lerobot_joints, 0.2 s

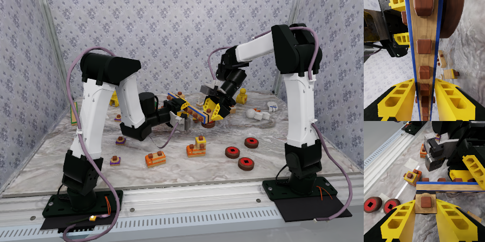R joints 19 110 85 -74 -43 -103, 274 -91 118, -33 60 -73, 88 48 0, 31. L joints -33 119 36 84 29 90, 339 -10 113, 46 -89 1, 1 -1 -100, 31. Camera -441 78 510, 86 -8 -50, -9 -100 0
{"right_j1.pos": 18.6, "right_j2.pos": 110.3, "right_j3.pos": 85.0, "right_j4.pos": -73.7, "right_j5.pos": -43.0, "right_j6.pos": -103.5, "right_grip.pos": 33, "left_j1.pos": -33.2, "left_j2.pos": 118.9, "left_j3.pos": 35.8, "left_j4.pos": 83.9, "left_j5.pos": 29.5, "left_j6.pos": 89.5, "left_grip.pos": 34}

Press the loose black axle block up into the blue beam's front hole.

{"right_j1.pos": 18.9, "right_j2.pos": 110.1, "right_j3.pos": 84.7, "right_j4.pos": -73.7, "right_j5.pos": -43.9, "right_j6.pos": -103.4, "right_grip.pos": 0, "left_j1.pos": -33.1, "left_j2.pos": 118.7, "left_j3.pos": 36.0, "left_j4.pos": 83.9, "left_j5.pos": 28.9, "left_j6.pos": 89.4, "left_grip.pos": 0}
